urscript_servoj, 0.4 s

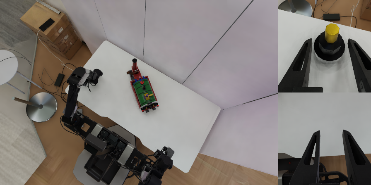R joints -3 57 -45 37 -1 1, 182 -343 271, 68 -5 -73, -7 -100 1, 29. L joints 8 141 -66 26 59 -105, 295 513 41, -22 84 -50, 97 26 1, 48. Camera 165 -159 1323, 22 14 -97, 53 -85 0
servoj([-0.0510, 0.9876, -0.7806, 0.6422, -0.0131, 0.0166]) # right
rq_move(178) # right
servoj([0.1328, 2.4660, -1.1464, 0.4616, 1.0340, -1.8347]) # left
rq_move(129) # left

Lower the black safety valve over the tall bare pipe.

rq_move(175) # right
servoj([0.1464, 2.4660, -1.1291, 0.4231, 1.0364, -1.8121]) # left
rq_move(131) # left
